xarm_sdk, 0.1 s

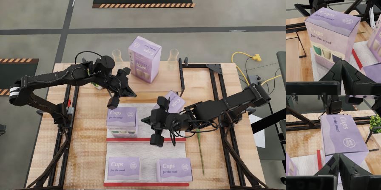R -94 10 313, 19 84 -51, 98 -19 5, 0. L 24 55 303, -24 -82 -52, -96 27 1, 0. Camera -303 11 1023, 42 1 -91, 0 -100 -1
right.set_servo_cartesian([-93.7, 9.7, 313.3, 174.0, -59.3, 84.0])
right.set_gripper_position(0)
left.set_servo_cartesian([24.5, 55.1, 302.6, 178.5, -58.8, -104.3])
left.set_gripper_position(0)

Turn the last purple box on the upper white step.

right.set_servo_cartesian([-89.3, -4.8, 313.4, 173.7, -59.3, 86.6])
left.set_servo_cartesian([25.8, 46.1, 303.6, 179.3, -58.2, -103.4])
